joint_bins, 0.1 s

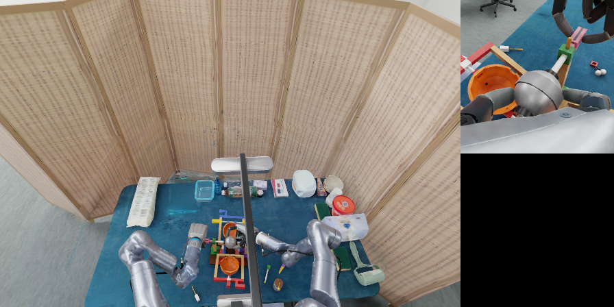R joints 71 -80 -5 -94 -59 48 26, 378 0 139, -40 79 -47, 89 45 0, 55, tips -14 91 128, -23 141 135, -28 81 85, -45 83 78, -63 85 72. L joints -69 -77 -17 -124 -4 84 60, 389 131 137, -3 -24 -97, 100 -7 -2, 15, tips -6 94 115, 14 114 144, 16 84 79, 34 90 74, 51 88 66. Camera -97 30 1247, 69 -3 -72, -4 -100 0

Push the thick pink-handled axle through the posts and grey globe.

128 128 128 128 128 128 128 28 128 128 128 128 128 128 128 128 128 128 128 128 128 128 128 126 125 126 129 124 133 128 0 128 128 128 128 128 128 128 128 128 128 128 128 128 128 128
